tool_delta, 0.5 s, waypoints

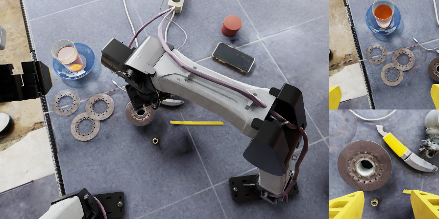R -43 576 217, -3 99 10, 92 -1 40, 49. L -294 388 185, -5 87 48, 99 -1 12, 94. Camera 694, 0 95 30, 100 0 0

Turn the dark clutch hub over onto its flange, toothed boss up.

R502446532500488496499
